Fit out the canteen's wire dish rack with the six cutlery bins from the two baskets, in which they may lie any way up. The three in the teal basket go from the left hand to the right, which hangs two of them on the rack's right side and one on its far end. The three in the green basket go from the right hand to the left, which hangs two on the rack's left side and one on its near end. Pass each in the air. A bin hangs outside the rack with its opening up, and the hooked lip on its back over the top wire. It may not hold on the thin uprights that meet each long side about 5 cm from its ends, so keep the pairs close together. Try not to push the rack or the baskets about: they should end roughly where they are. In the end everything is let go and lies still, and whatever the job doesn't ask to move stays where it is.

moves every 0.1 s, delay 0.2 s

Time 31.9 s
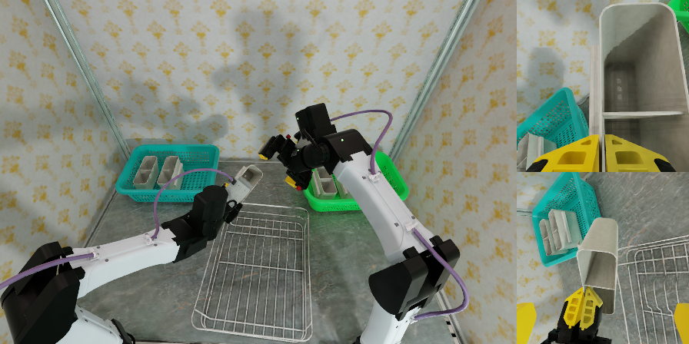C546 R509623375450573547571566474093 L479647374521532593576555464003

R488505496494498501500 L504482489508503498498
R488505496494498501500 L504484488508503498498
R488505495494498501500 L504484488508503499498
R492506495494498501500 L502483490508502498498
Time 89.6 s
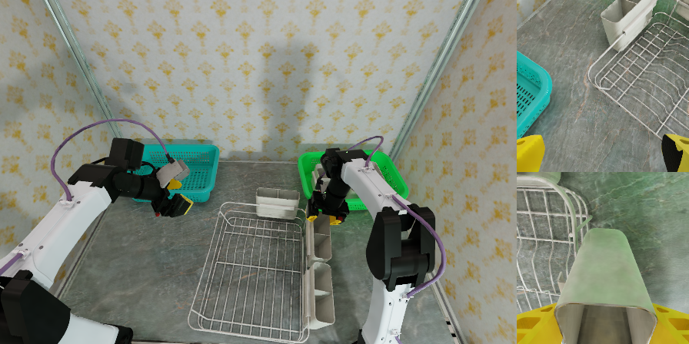C546 R545671362484598494598516490051 L447641363558572539556499417076

R495521501492501500490
R495521501492501500490
R495520500493501500490
R495519499493501500490
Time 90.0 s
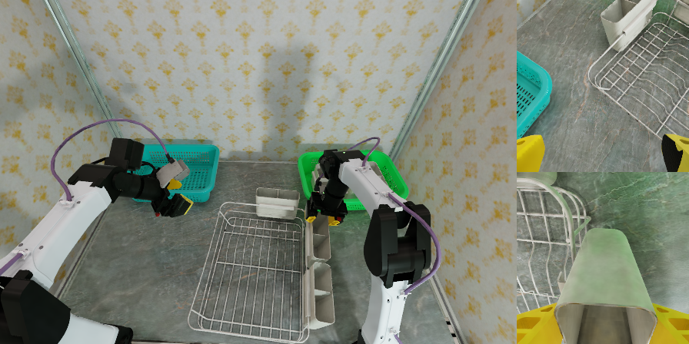C546 R545673363484598492598515490051 L447641363558572539556499417076

R496517499494501500490
R496517499494501500490
R496516499494501501490
R496516499494501501490
R496516499494501501490
R496514499495501501490
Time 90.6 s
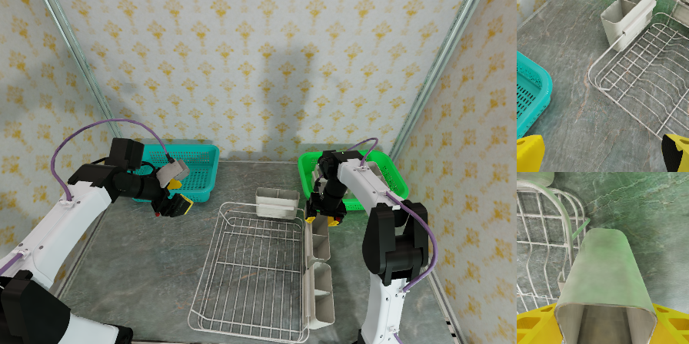C546 R545675363484598490598515490051 L447641364558572539556499417076

R497507500
R498506500
R498506500
R498505500
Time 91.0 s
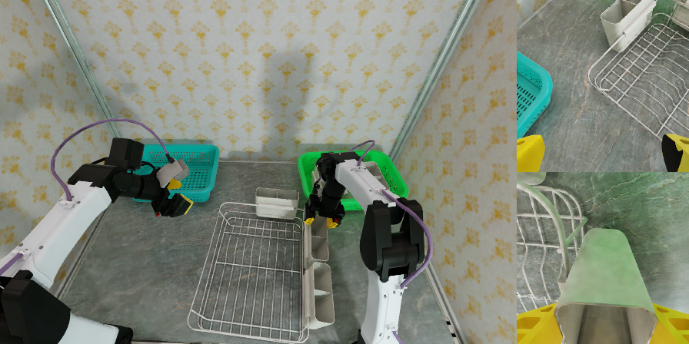C546 R544677363484598487598515489051 L447641364558572539556499417076

R499505500
R500504501
R500504501
R500503501
